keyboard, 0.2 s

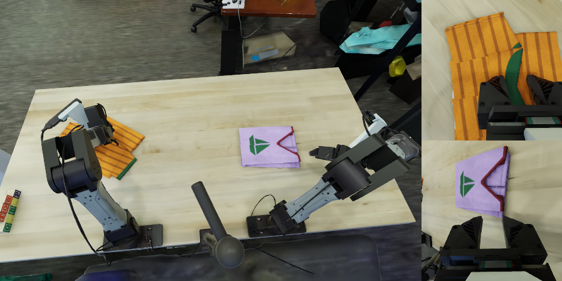R 372 761 357, -59 67 45, 77 64 7, 39. L -504 831 495, -58 70 40, 57 0 82, 41. Camera 851, -1 87 48, 100 1 0

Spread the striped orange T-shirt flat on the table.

L> x41
